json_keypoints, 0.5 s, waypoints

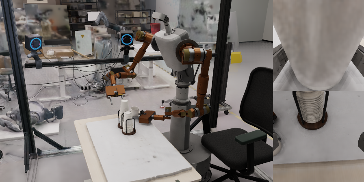R 360 -147 161, 4 74 -67, 100 -6 0, 84. L 220 -99 42, 70 -70 -13, -70 -71 1, 58. Camera 874 1743 976, -32 -88 -34, -94 34 0
{"right": {"points": [354.5, -235.7, 241.7, 308.0, -143.3, 161.7, 411.8, -150.0, 161.2]}, "left": {"points": [135.3, -15.5, 57.9, 192.1, -127.3, 42.7, 247.3, -71.5, 41.6]}}

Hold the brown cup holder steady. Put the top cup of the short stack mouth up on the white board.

{"right": {"points": [354.6, -235.8, 241.6, 308.1, -143.4, 161.6, 411.9, -150.0, 161.3]}, "left": {"points": [134.6, -15.4, 58.2, 182.3, -136.2, 43.2, 255.3, -62.7, 41.8]}}
